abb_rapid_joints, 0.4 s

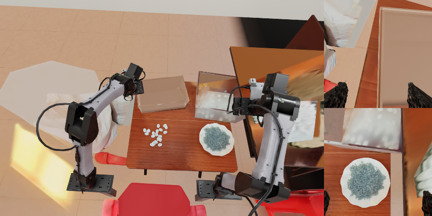R joints -14 78 100 -84 -5 -13, 280 -361 319, 48 -2 -88, -1 -100 2, 94. L joints -24 116 99 -46 -11 -35, 470 140 139, 49 -1 -87, 20 -97 12, 61. Camera -119 -21 953, 51 1 -86, 5 -100 2
T_ROB_R: MoveAbsJ [-14.4,77.7,99.7,-83.6,-5.4,-12.9], vmax, fine, tool0;
T_ROB_R: g_MoveTo 94.0;
T_ROB_L: MoveAbsJ [-23.9,115.8,99.0,-45.5,-11.1,-35.1], vmax, fine, tool0;
T_ROB_L: g_MoveTo 61.2;

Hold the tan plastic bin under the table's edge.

T_ROB_L: MoveAbsJ [-24.4,117.3,93.0,-37.6,-11.3,-35.6], vmax, fine, tool0;
T_ROB_L: g_MoveTo 59.8;
